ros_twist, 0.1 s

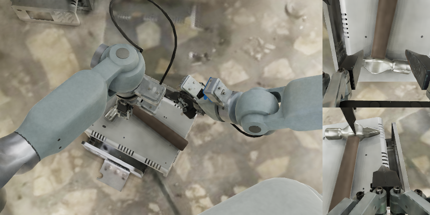R 401 -105 179, 56 44 -70, 55 -83 -8, 0. L 416 -12 190, -3 -2 -100, -59 81 0, 57. Camera 115 61 1434, 21 -10 -97, -45 -89 0

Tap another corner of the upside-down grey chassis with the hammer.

right_twist: {linear: {x: -0.004, y: -0.020, z: -0.006}, angular: {x: -0.05, y: 0.02, z: 0.06}}
right_gripper: {position: 0.000}
left_twist: {linear: {x: 0.005, y: -0.006, z: -0.020}, angular: {x: 0.09, y: -0.22, z: -0.42}}
left_gripper: {position: 0.058}
